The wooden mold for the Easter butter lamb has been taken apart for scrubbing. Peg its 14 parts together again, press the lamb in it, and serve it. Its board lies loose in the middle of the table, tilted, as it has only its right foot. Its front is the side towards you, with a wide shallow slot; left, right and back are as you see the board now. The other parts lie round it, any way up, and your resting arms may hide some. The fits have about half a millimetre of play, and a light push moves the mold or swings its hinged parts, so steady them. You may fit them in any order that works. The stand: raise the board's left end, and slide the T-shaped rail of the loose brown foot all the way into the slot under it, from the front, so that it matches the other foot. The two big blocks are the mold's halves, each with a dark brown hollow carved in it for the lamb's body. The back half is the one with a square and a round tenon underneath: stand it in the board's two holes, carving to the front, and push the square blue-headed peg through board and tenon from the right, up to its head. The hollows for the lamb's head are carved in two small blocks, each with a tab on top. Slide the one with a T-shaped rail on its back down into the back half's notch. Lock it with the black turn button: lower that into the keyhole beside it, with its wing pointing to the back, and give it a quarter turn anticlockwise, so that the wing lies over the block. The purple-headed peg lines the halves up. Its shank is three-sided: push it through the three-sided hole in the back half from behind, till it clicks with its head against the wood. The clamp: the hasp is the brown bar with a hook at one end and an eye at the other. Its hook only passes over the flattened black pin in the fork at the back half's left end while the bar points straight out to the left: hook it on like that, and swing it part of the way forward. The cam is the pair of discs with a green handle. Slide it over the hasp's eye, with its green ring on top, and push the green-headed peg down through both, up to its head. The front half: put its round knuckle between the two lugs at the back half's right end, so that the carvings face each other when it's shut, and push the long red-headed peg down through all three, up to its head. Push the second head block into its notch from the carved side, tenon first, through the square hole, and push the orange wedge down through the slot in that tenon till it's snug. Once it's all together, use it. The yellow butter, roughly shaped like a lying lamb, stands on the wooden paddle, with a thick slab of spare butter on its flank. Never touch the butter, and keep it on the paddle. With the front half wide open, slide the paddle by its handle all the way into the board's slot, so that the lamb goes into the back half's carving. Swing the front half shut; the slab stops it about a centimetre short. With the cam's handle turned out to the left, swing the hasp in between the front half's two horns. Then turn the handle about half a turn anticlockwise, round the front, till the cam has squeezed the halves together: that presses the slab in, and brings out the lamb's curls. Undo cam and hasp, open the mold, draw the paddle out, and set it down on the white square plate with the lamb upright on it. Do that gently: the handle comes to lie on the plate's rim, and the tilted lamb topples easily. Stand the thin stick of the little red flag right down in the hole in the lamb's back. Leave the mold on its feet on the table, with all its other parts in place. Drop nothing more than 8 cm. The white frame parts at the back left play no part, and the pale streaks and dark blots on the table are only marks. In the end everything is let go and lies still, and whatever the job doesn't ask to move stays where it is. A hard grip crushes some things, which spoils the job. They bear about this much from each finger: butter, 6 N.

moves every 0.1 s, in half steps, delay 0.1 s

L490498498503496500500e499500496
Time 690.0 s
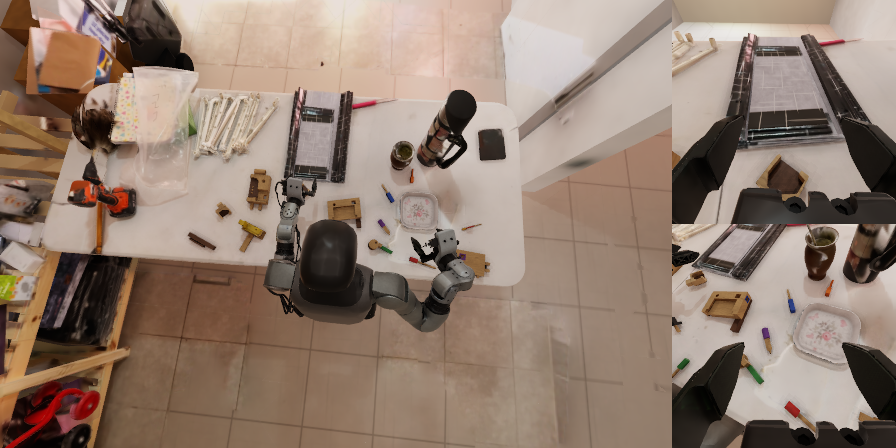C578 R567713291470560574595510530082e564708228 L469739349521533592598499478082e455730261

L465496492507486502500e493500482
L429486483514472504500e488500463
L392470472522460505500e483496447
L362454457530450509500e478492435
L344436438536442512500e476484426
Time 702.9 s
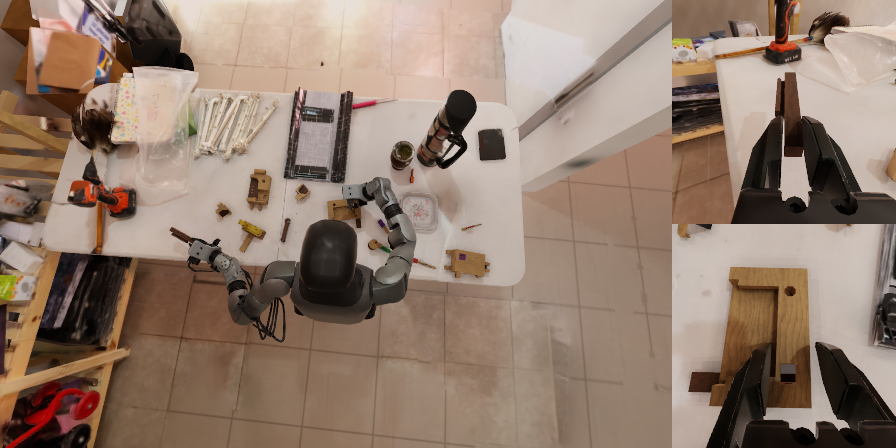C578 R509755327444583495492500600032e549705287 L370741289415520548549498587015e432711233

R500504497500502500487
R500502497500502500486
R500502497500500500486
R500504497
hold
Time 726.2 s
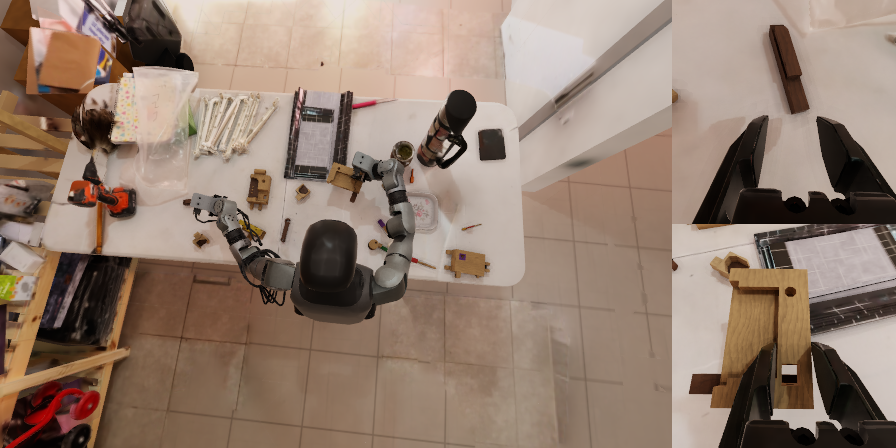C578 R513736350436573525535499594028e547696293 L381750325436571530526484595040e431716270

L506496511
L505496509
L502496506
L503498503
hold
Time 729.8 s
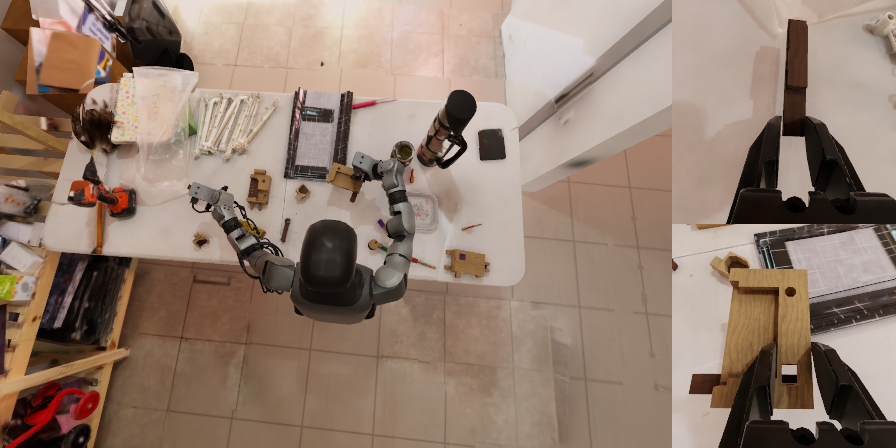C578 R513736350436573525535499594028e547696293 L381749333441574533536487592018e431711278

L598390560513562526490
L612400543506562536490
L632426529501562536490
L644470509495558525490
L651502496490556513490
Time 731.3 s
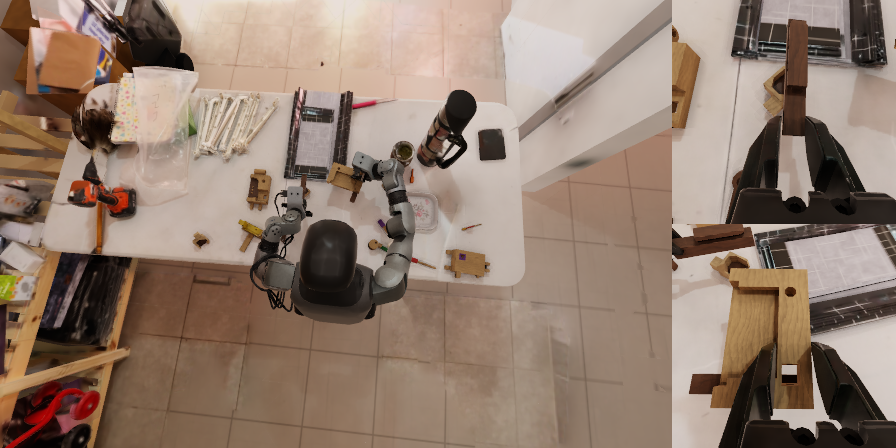C578 R513736350436573525535499594028e547696293 L470744326509574567599497490018e441724266

L584496448502538493490
L566494457502528496490
L538496474500516497490
L520498486500508497490
L509498495
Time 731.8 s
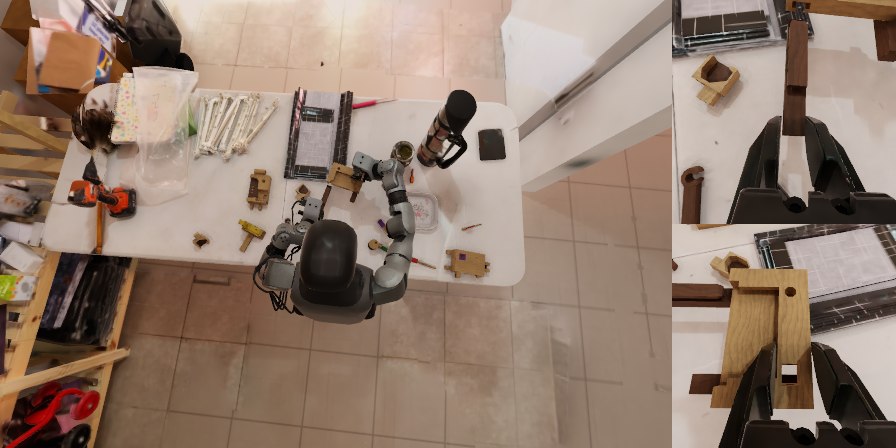C578 R513736350436573525535499594028e547696293 L484743318526573564594495467018e444726265

L506498495
L505498496
L505500496
L503500497
hold
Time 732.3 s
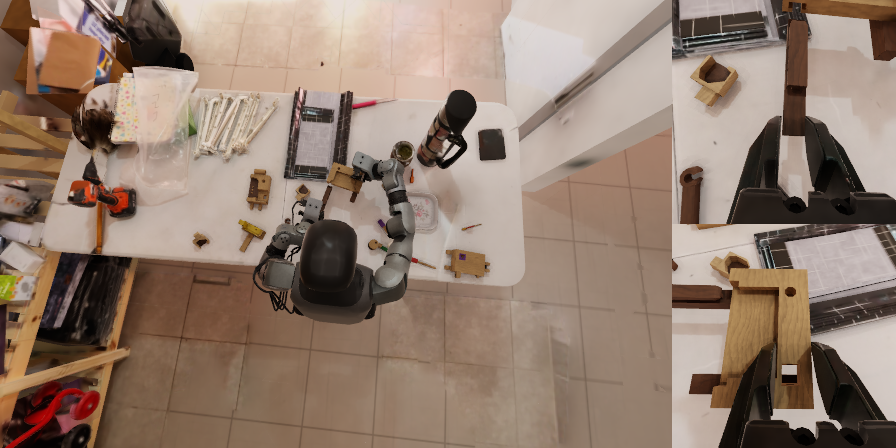C578 R513736350436573525535499594028e547696293 L485743317527572564594495467018e444726265

hold
hold
L500500503
L498500504503498500490
hold
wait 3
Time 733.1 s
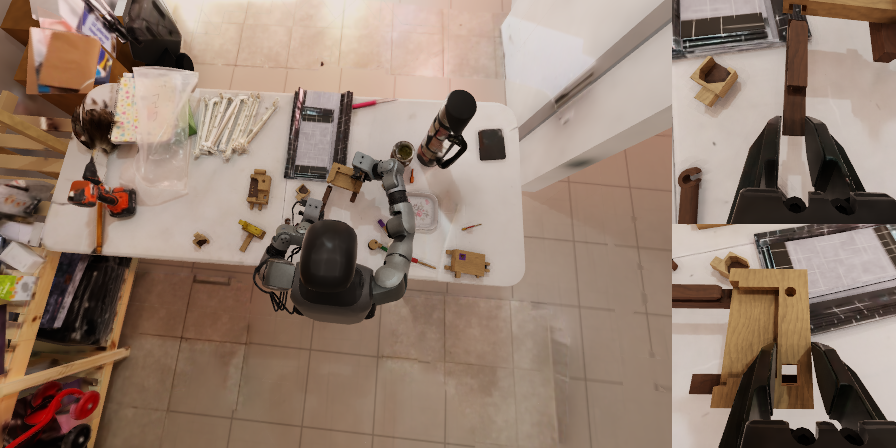C578 R513736350436573525535499594028e547696293 L485743317527572564594494467018e444726264

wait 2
L501502502
L501504504
L499504506
L501504507
L501502507
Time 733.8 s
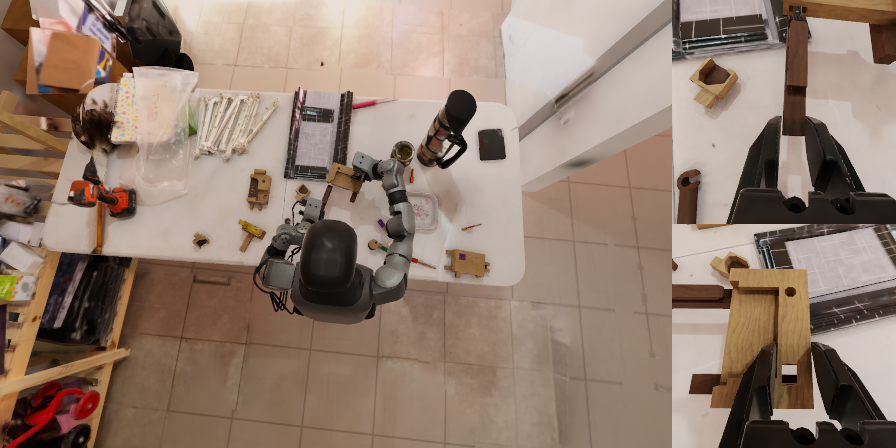C578 R513736350436573525535499594028e547696293 L485743318527571565594494467018e444726264

L502502509
L502502509
L501500507
L501496507
L501496504
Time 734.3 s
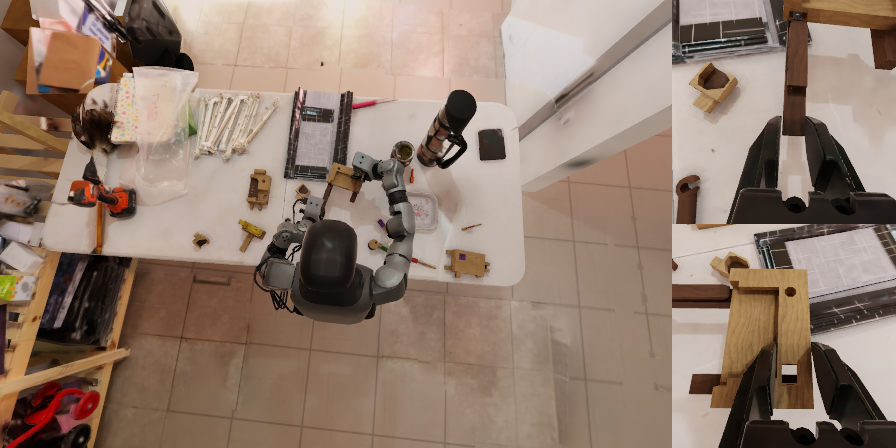C578 R513736350436573525535499594028e547696293 L485743320527571565594494467018e445726266

L504498505
L502498506
L503498507
L503498507
L503500507
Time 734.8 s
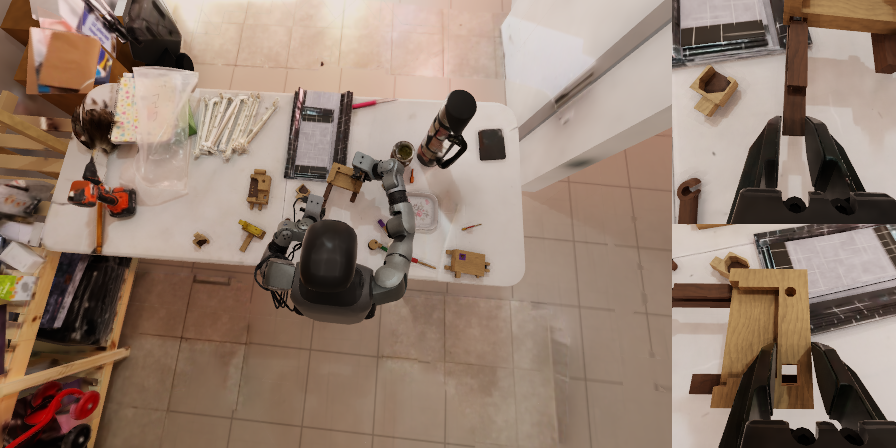C578 R513736350436573525535499594028e547696293 L486743321526572565594495467018e445726267

L505500509
L502500509
L502500509
L502500509
L503500510
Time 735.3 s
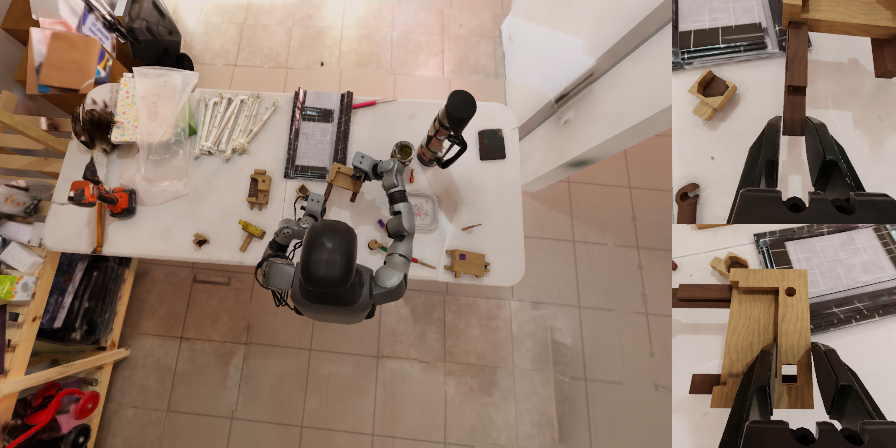C578 R513736350436573525535499594028e547696293 L486743322527572564594495467018e446726269

L505500509
L505500509
L502500509
L502500509
L503500510
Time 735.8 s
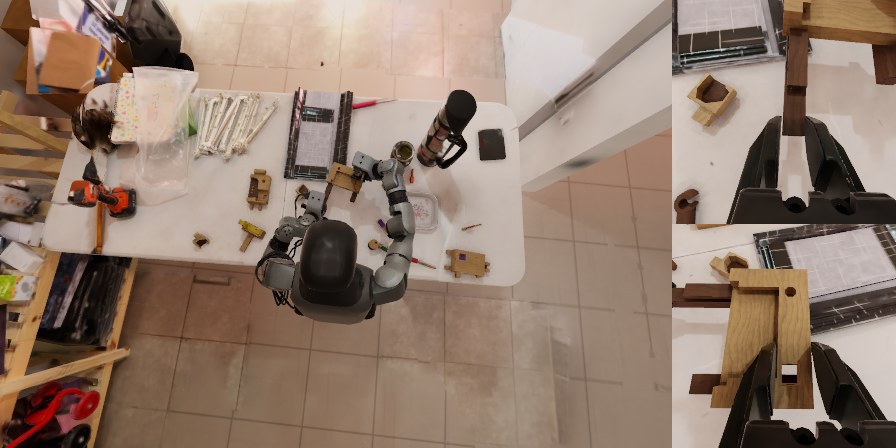C578 R513736350436573525535499594028e547696293 L487743324527572564594494467018e446726270

L503500510
L505500509
L505500509
L503500510
L503500510
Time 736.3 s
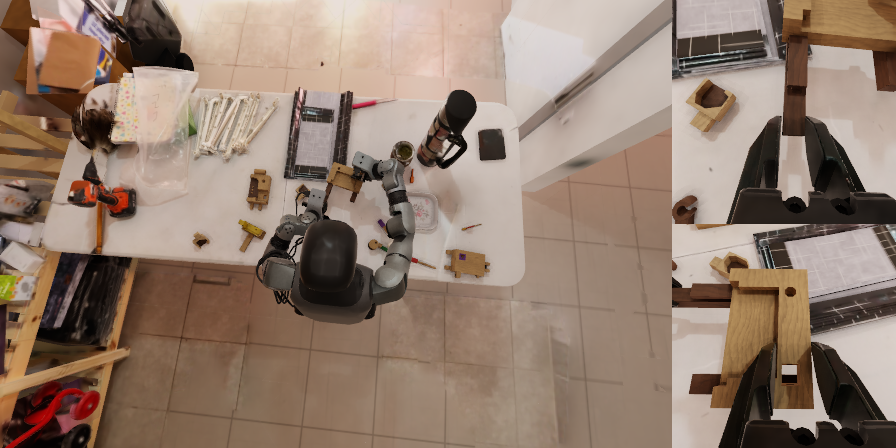C578 R513736350436573525535499594028e547696293 L487743325527572565594494467018e447726271

L503500510
L503500510
L502500509502500499506
L502500509
L503500510
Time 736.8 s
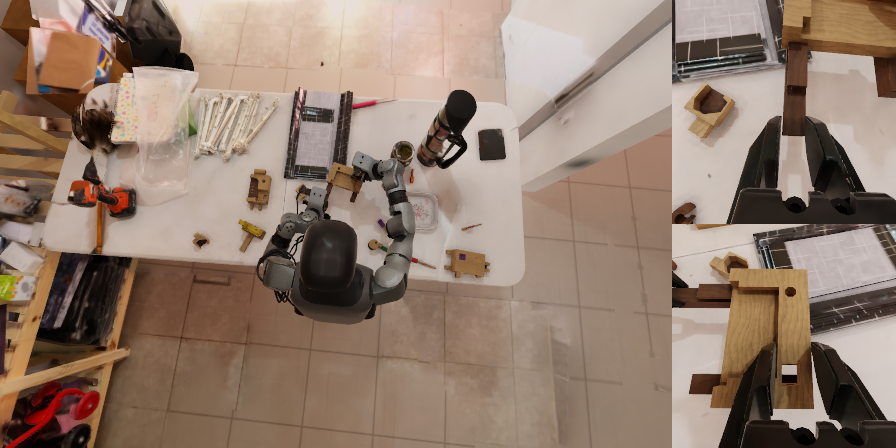C578 R513736350436573525535499594028e547696293 L488743327527571565594494467018e448725273

L503500510
L503500510
L505500509
L503500510
L503500510
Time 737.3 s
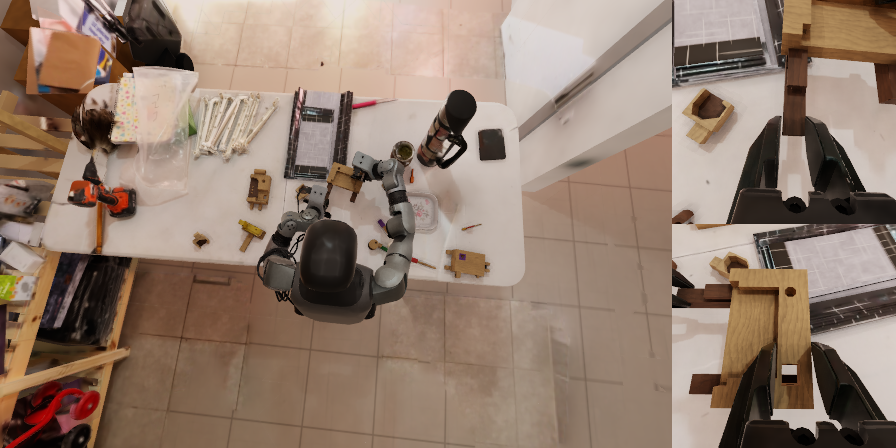C578 R513736350436573525535499594028e547696293 L489743329527571565594494467018e448725274

L503500510
L503498510
L502500509
L502500509
L503500510
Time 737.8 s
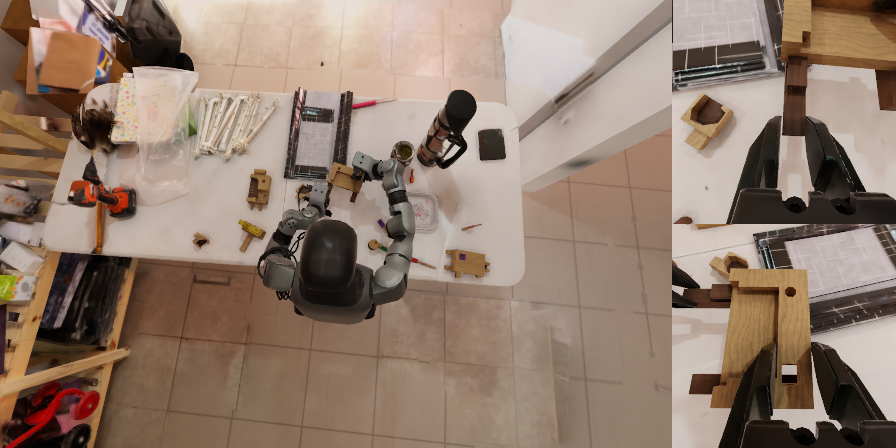C578 R513736350436573525535499594028e547696293 L489743330527571565594494467018e449725275

L503500510
L503500510
L503500510
L503500510
L503498510
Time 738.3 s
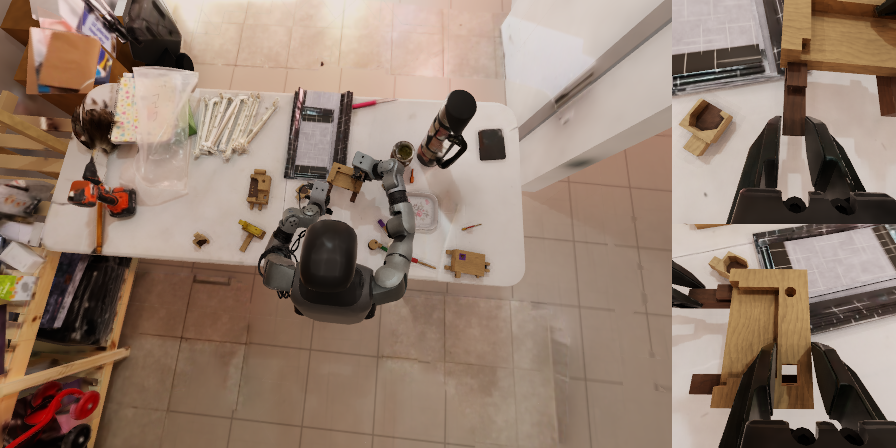C578 R513736350436573525535498594028e547696293 L490743332527571565594494467018e449724276

L503498510
L503500510
L503498510
L503498510
L503498510
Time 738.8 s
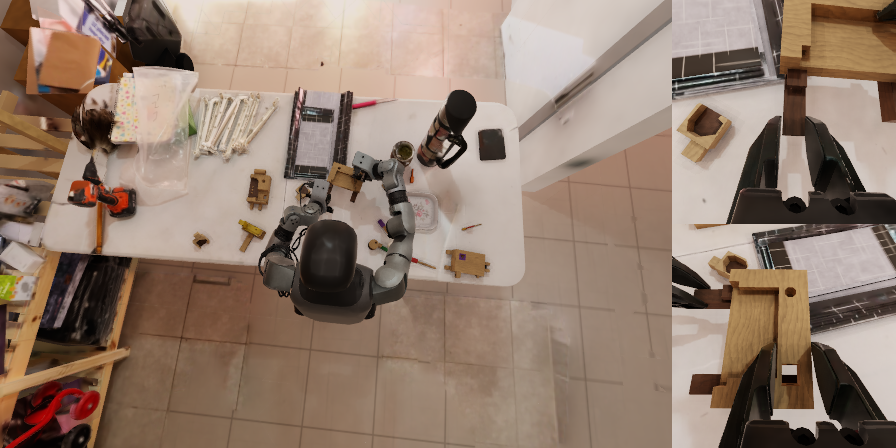C578 R513736350436573525535498594028e547696293 L490743333527571565594494467018e450724278

L504498512
L504498512
L503498513
L502498512
L502498512
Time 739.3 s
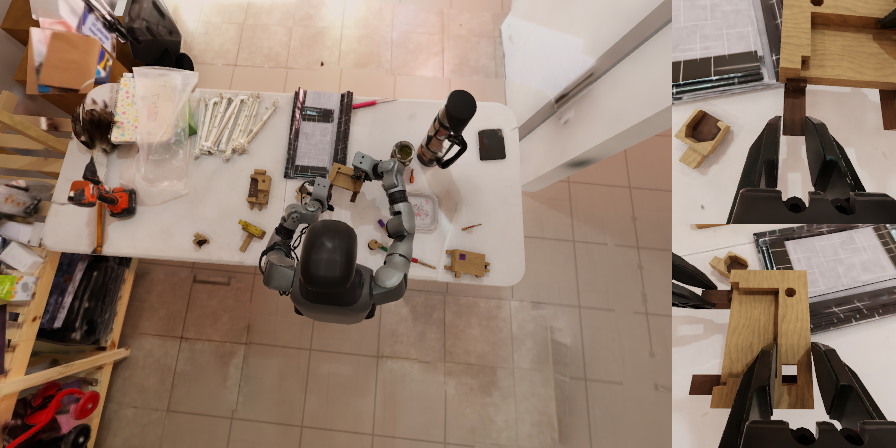C578 R513736350436573525535499594028e547696293 L491743335527571564594494467018e450724279

L502498512
L502498512
R499500498 L503498513500500500490
R499500496 L503498513
R499498493 L503498510
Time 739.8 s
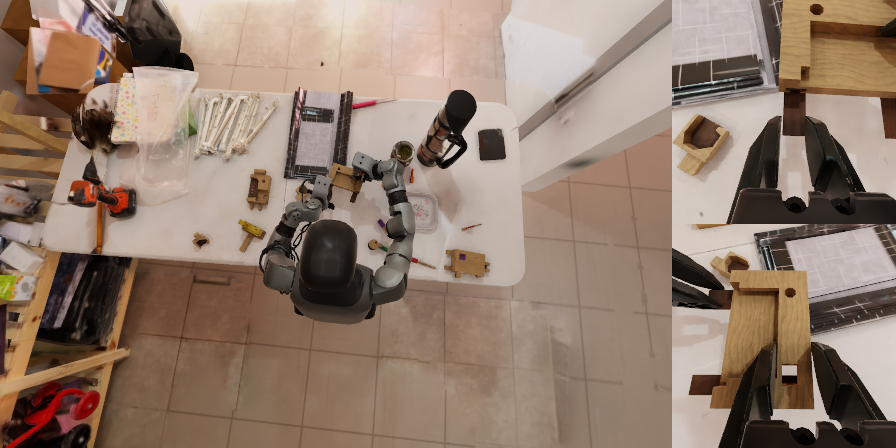C578 R513736350436573525535499594028e547696293 L492743337527572564594494467018e451723280

R499498496 L502496509
R495498494 L499496511
R492498491 L499496514
R490498488 L500496516
R490498488 L499494514
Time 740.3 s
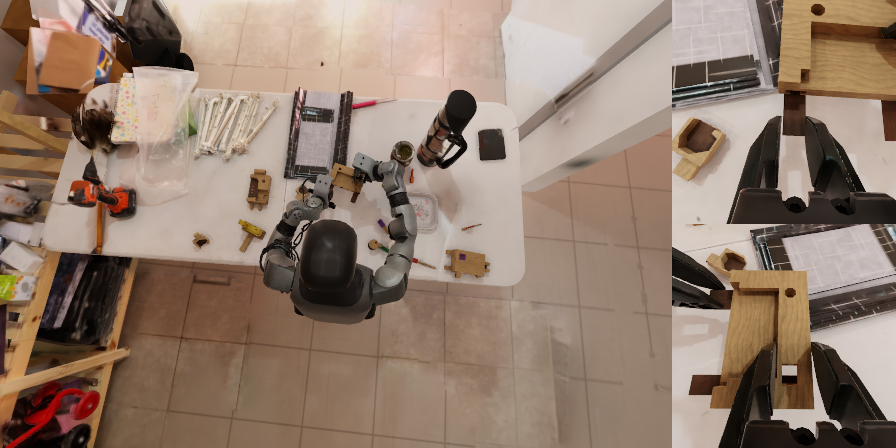C578 R514736350438573527537497593028e549697292 L493744337528572563594493466018e451723281

R486498486498494504490 L500492516
R485498484497494505490 L499490518
R483498483497494505490 L499490518
R481498482495492507490 L498490517504494499490
R481498482495492507490 L497490515504494499490
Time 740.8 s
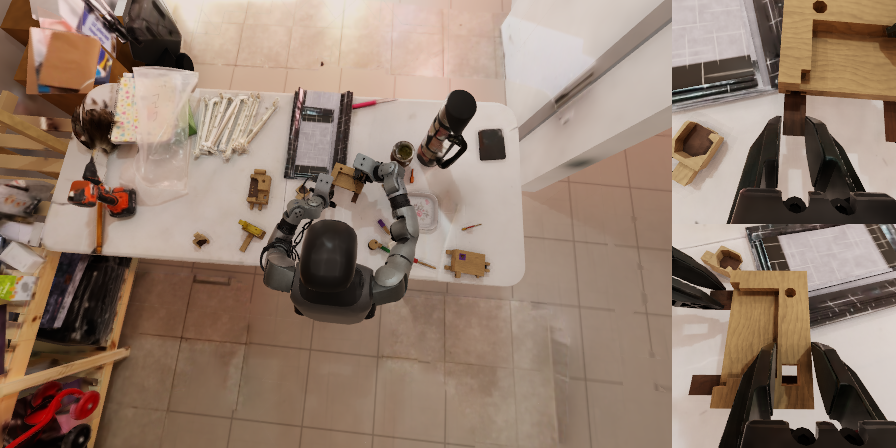C578 R515736350439574530539495592028e550698291 L493745338529573562593493465018e452722282

R480498485495492507490 L494488512504494499490
R483498488493492508490 L495488509504494499490
R482498491493492508490 L493488508504494499490
R485498494494492505490 L494488505504496499490
R488498494495492504490 L494488505503496497490
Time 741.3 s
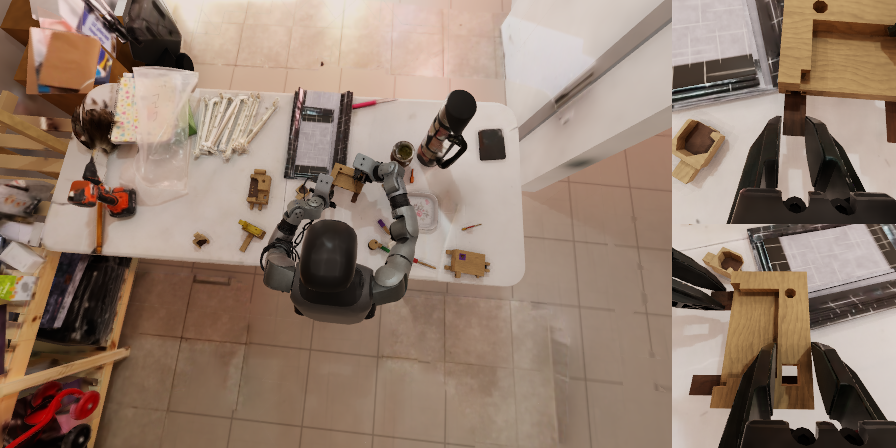C578 R514736350438573528538496592028e550698291 L493745338527573563594495466018e452723282

R492498496497494503490 L495488504
R493498498497494503490 L494490502
R496498501 L494488502
R497500503 L496490501
L496492501
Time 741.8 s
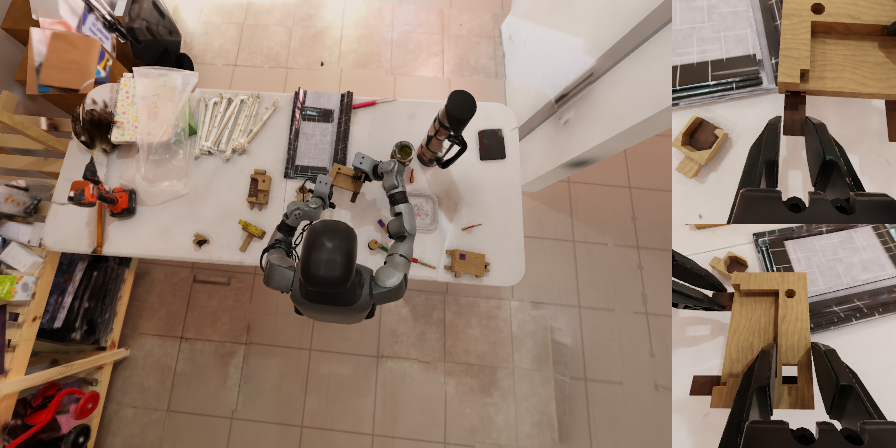C578 R513736350436572525536499593028e548697292 L492744337526572564594495467018e451723281

L497494503
L497492505
L497492505
L497492505
L497492505
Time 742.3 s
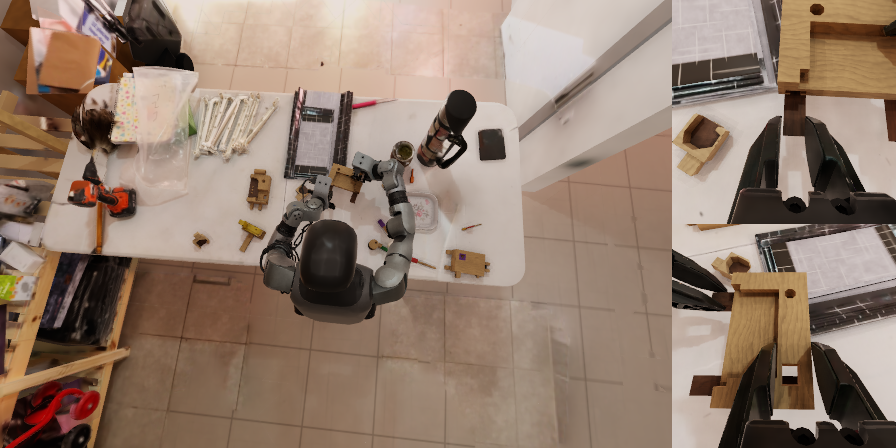C578 R513736350435572524535500594028e547696293 L492744337526572564594495467018e451723281

L498494504
L498494504
L498496504
R503502500 L500496503
R503502500 L500498503
R503502500
R504502499
R503502500
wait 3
L501498502502500499514
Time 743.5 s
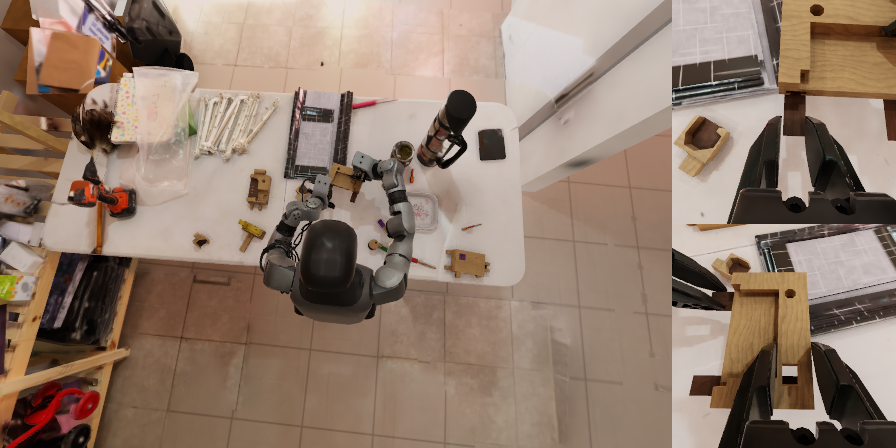C578 R513735350435572524534499594028e547696293 L492743337527572564594494467018e451723281

L501498502502500499513
L502502499501502502509
R496496501 L499506496
R497496500 L499506496
R497496500 L501506494
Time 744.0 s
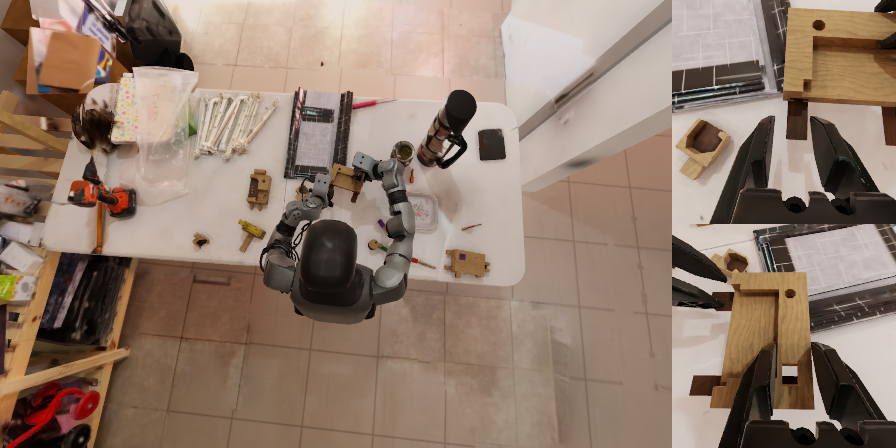C578 R514736350437573524535499594028e547696293 L492742338527571566594494468029e451723281

R496496501 L501506494
R496496501 L502504496
L495486484
L487470472
L487460464
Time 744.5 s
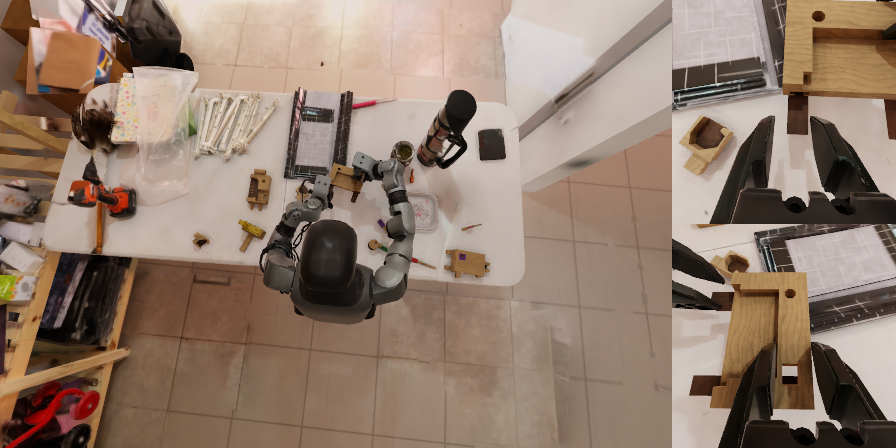C578 R513736350436573524535499594028e547696293 L491742336526571565594496467029e451723281

L488458466
L494472477
L498486488e488496502
L496498498e488496502
hold
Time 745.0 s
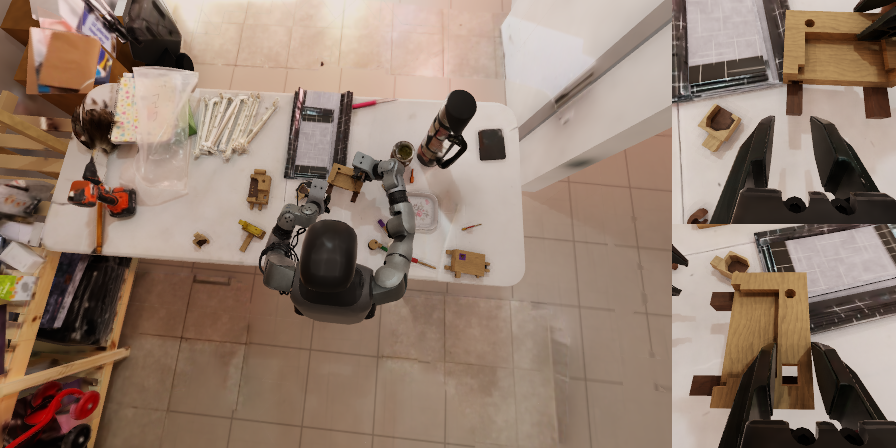C578 R513736350436573524535499594028e547696293 L489736331526571566594496467029e450723280

L505500496
hold
hold
hold
hold
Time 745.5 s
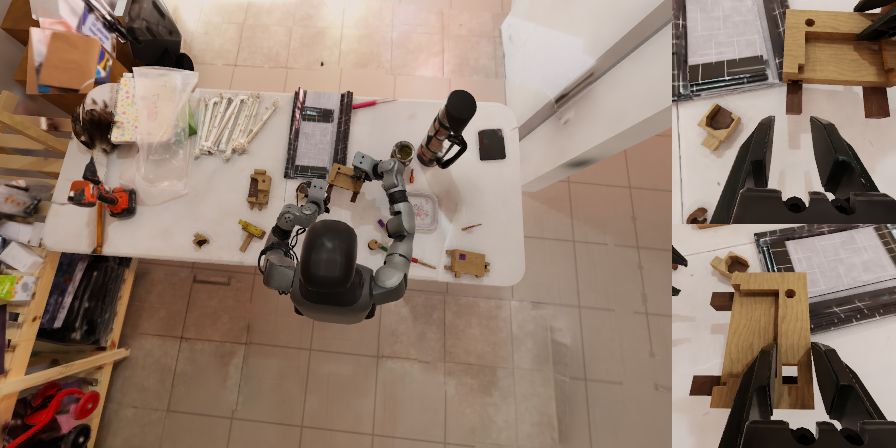C578 R513736350436573524535499594028e548696292 L489736331527571565594495467029e449723280

R508490507518494503490
R517480512535488505490
R538492493538490513490
R553508470534494519490
R538528439502496522490
R507534422477494519490
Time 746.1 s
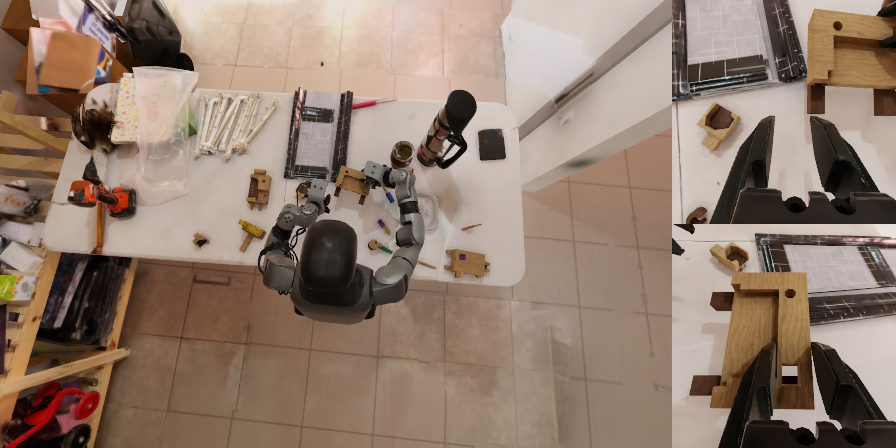C578 R521737348431564533531485594028e555701286 L489736331527571565594495467029e449723280

R455532428470480504490
R425534440474470487490
R437550461486474486490
R467568475493486488490
R497554490497496493490
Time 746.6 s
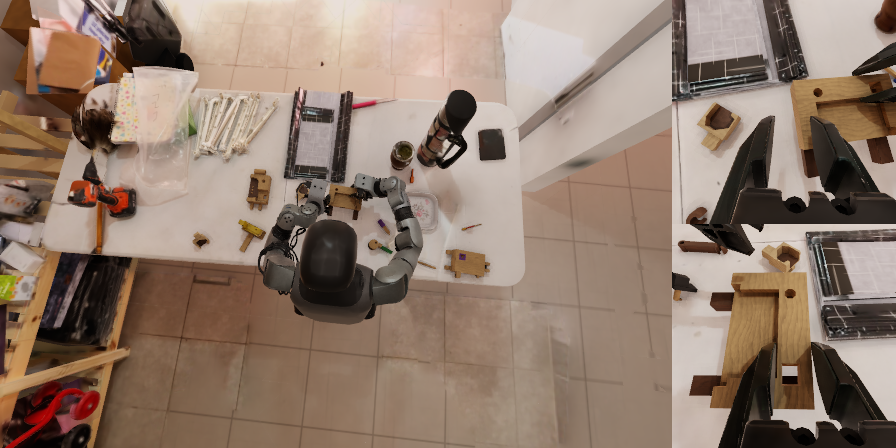C578 R511745334426566512516500599028e555705284 L489736331527571565594495467029e449723280

R505528496498500494490
R506510498
R502508496
R501508494
R502508496
R502506496
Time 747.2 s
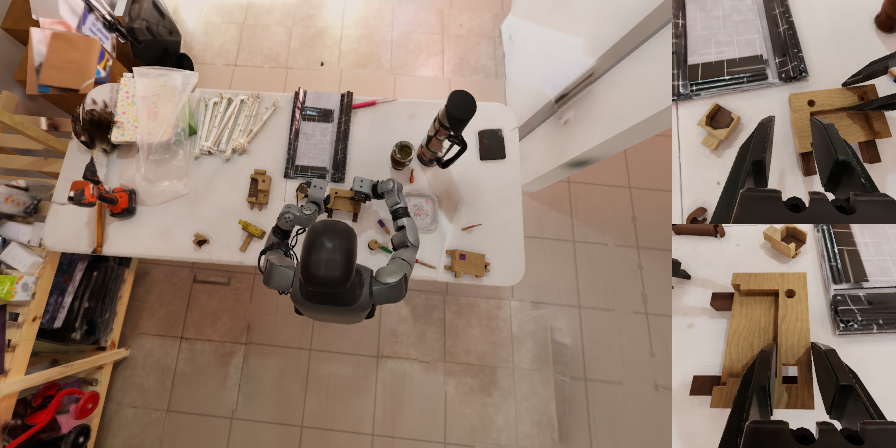C578 R511749334427568511515501599028e552706284 L489736331527571565594495467029e449723280

R502506496
R500504497
R500504497
hold
hold
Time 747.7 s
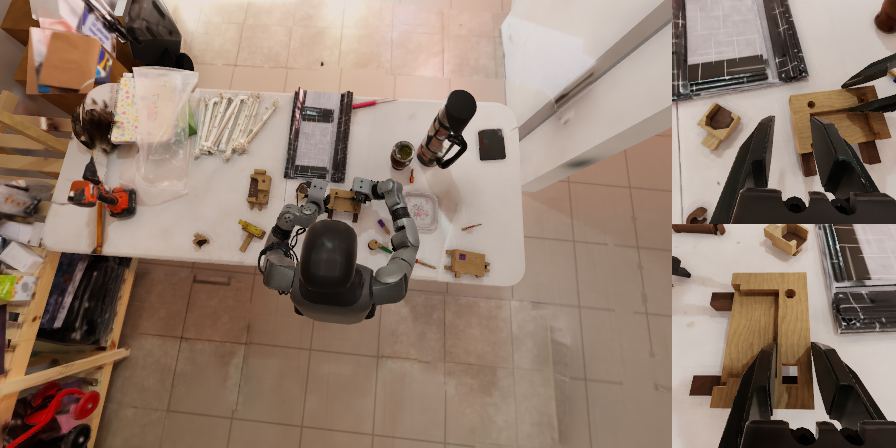C578 R511750333428568510515501599028e552707284 L489736331527571565594495467029e449723280

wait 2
R500502500
R500506500
R500508500
R501508502
R501506502
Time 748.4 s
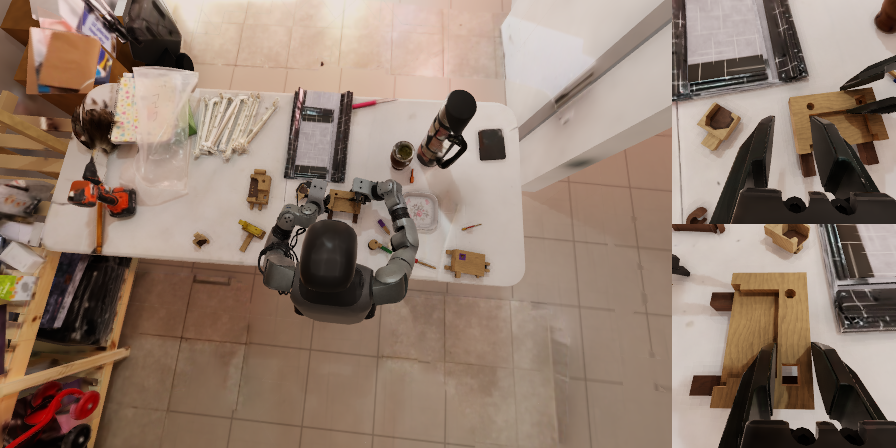C578 R511751333428568510515501599028e552707284 L489736331527571565594495467029e449723280

R501506502
R501506502
R501506502
R500506503
R500506503
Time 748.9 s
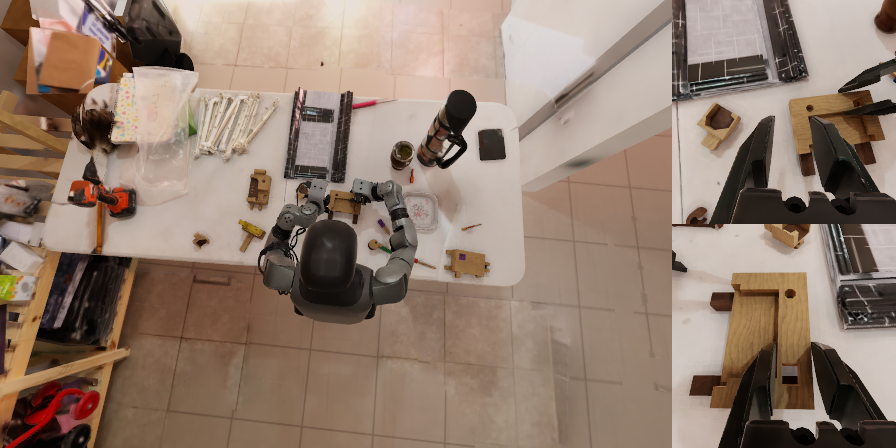C578 R511753333428568510516502599028e551707284 L489736331527571565594495467029e449723280

R500506503
R503506503
R503506503
R504506502
R500500500500500500490
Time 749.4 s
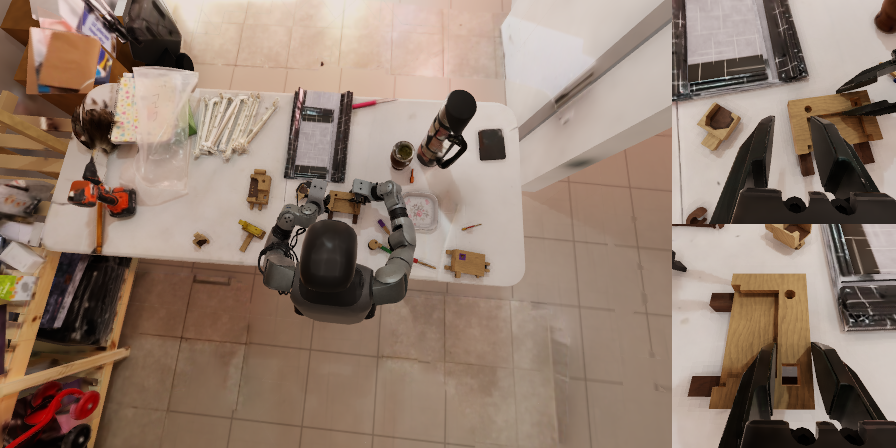C578 R511753333427567510515501599028e550707285 L489736331527571565594495467029e449723280

hold
hold
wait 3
R500500500500500500514
R500500500500500500513
R502502499500500500509
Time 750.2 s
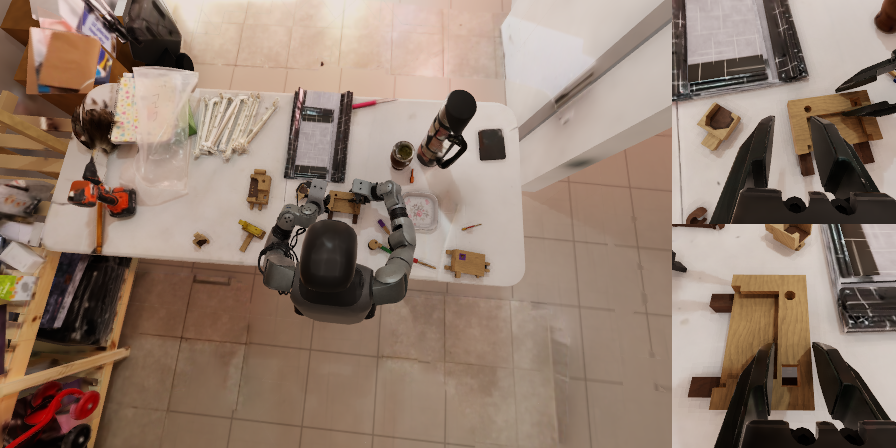C578 R511753333427567510514501599035e550707285 L489736331527571565594495467029e449723280

hold
hold
hold
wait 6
R519484498
R537468495
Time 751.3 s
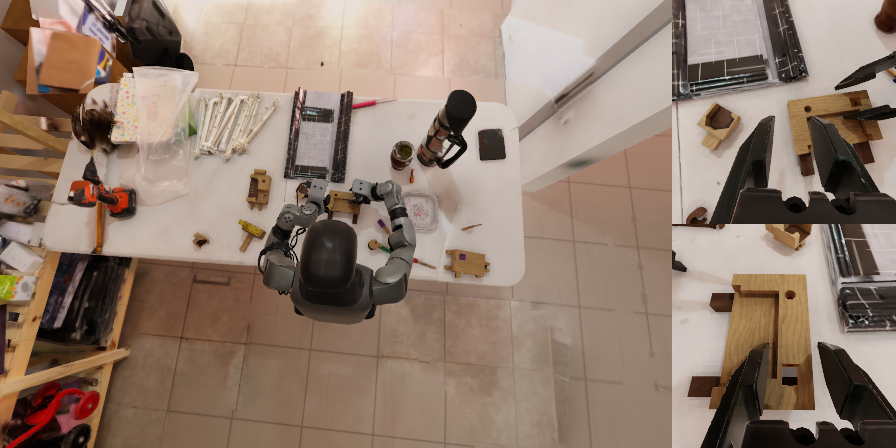C578 R511753333427567510514501599040e550707285 L489736331527571565594495467029e449723280

R572456488492514493500
R596452479487528490500
R613460462484544490500
R613466455485554494500
R615472448491560495500
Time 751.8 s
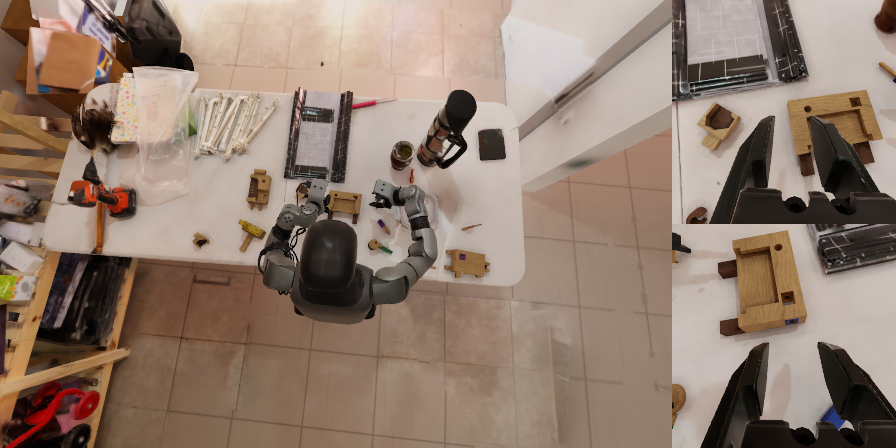C578 R534747327436574518535508593040e565704273 L489736331527571565594495467029e449723280

R616474450493560495500
R619476447495556491500
R622476450496556488500
R625478445496554485500
R627478441495554484500
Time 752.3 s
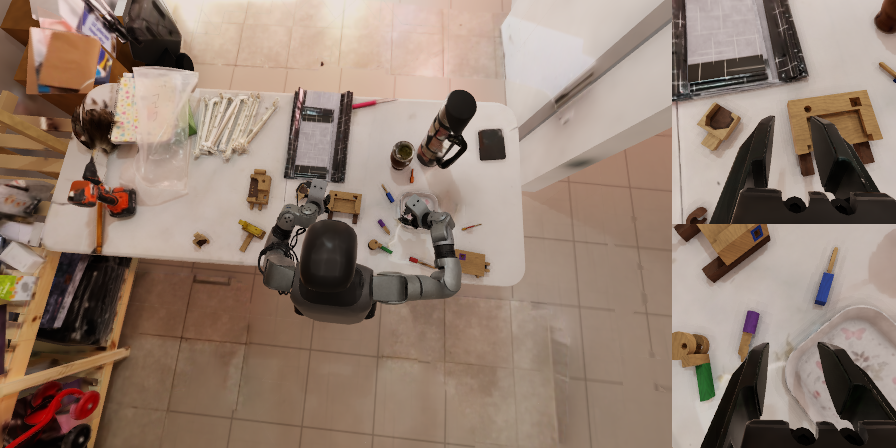C578 R558746314452581534570512571040e576698254 L489736331527571565594495467029e449723280

R626478436492552483500e505474437
R625478432491552482500e500478446
R625484419486552483500
R625488406483552485500
R613494395481550489500
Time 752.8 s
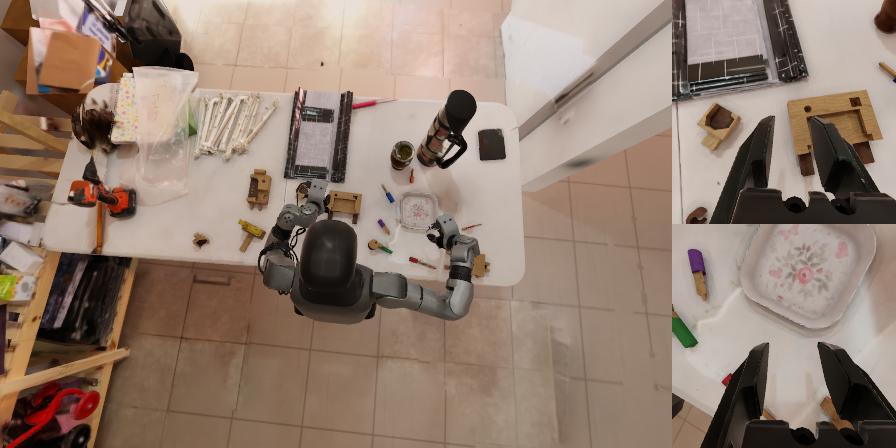C578 R587745294478589539594509533040e577691238 L489736331527571565594495467029e449723280

R603502386480550491500
R586508374479550494500
R571514365477550498500
R554512376480542498500
R541508389482536497500
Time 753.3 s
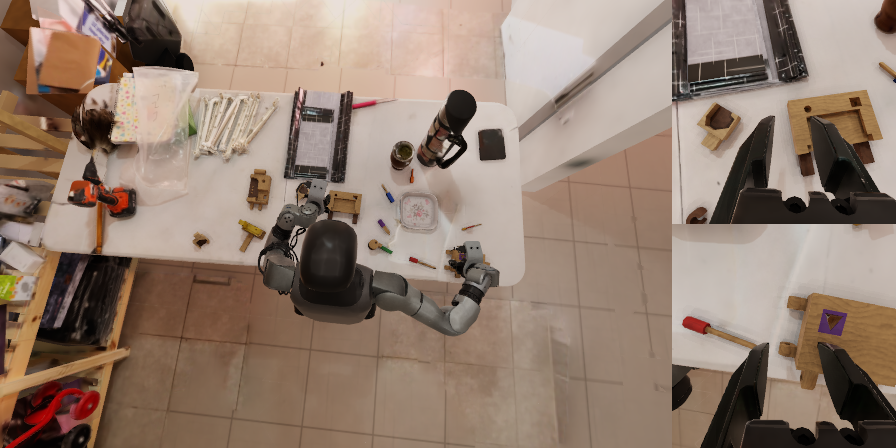C578 R603747272491595531600509499040e575688230 L489736331527571565594495467029e449723280

R526502430487520497500
R517498463492510496500
R511496481495504497500
R509496482495502497500
R511498481495504497500
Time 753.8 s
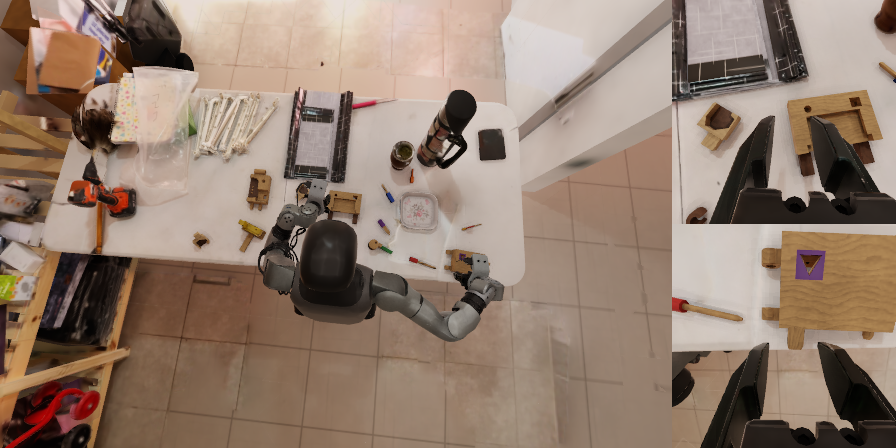C578 R607748260495596526598509485040e574688226 L489736331527571565594495467029e449723280

R511498481495504497500
R507498487
R504498489
R502500496
hold
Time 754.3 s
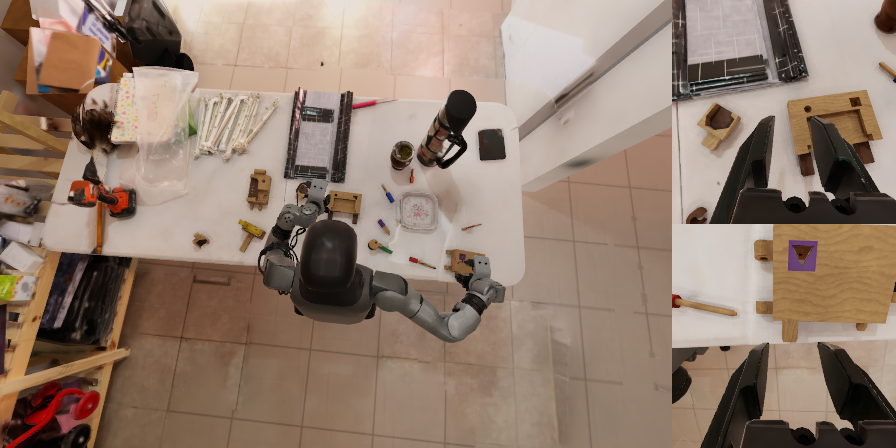C578 R608748258497597525598507483040e574688226 L489736331527571565594495467029e449723280

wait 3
R495518504500500503500
R491538508501502504500
R491552508
R494556505
R497544505
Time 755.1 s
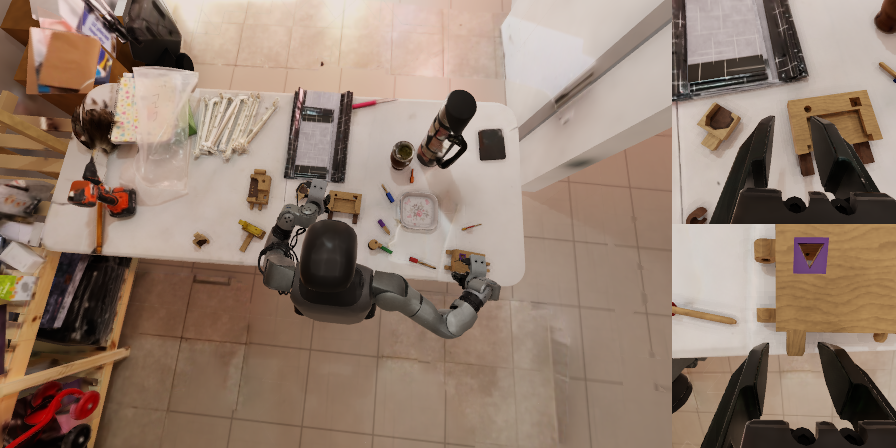C578 R607754260495596526598510482040e574691228 L489736331527571565594495467029e449723280

R498536501
R499522498
R499514498
R499506498
hold
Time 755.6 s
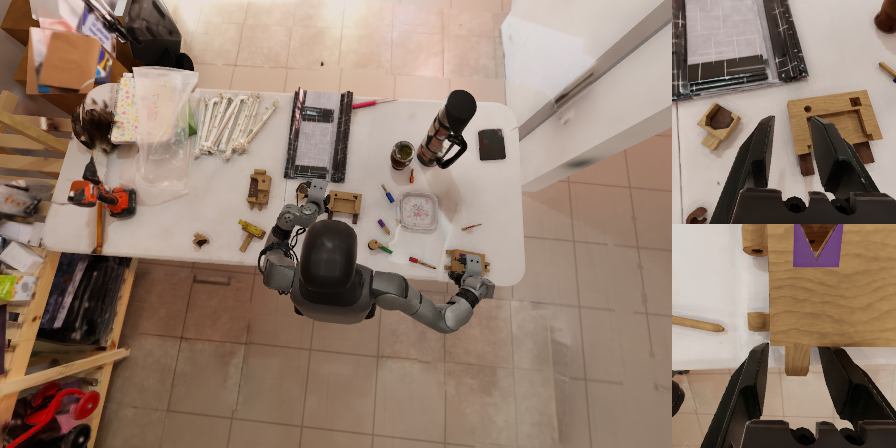C578 R607760261495597525598510481040e573695230 L489736331527571565594495467029e449723280

R498502501500498500466
R498500501500498500466
R498500501500498500480
R498500501500498500490
R498500501500498500490
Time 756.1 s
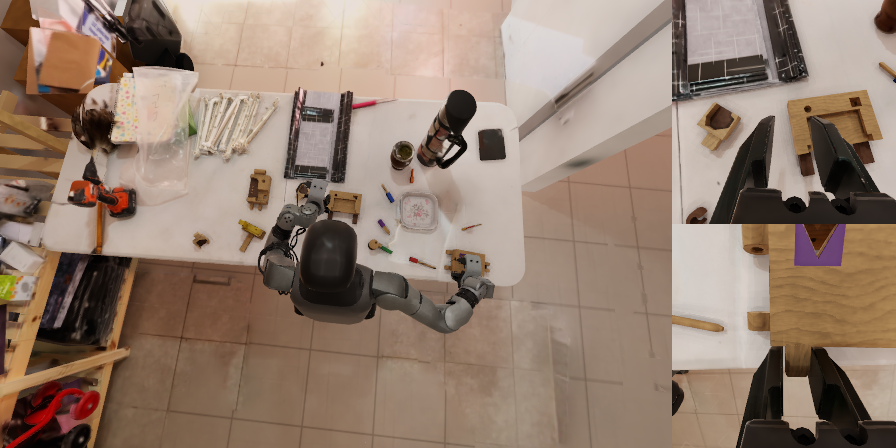C578 R607760261495597525598510482016e573695230 L489736331527571565594495467029e449722280

R498500501500498500490
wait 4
R500460500 L489478524514502504506
R500422497 L478454546528504509506
R482416538516484507490 L464416573547506513500
R461434588535466515490 L458394585558508515500
R444454615546450519490 L461374583562514516500e444440533
R438460617548442518490 L466366576564518518500e439430526
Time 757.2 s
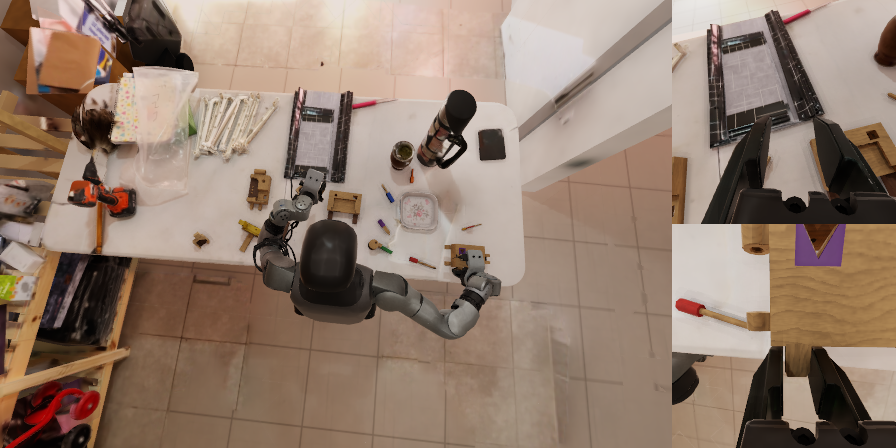C578 R602749267486594531599515497016e574689228 L484721343527553581591512461034e444716285

R432462617550438511490 L488358558562528519500
R433464608549438507490 L504356546562536522500
R429464604552440501490 L517358525560544526500
R427464603552440497490 L525368508557548529500
R422464597553442493490 L536388487552550532500
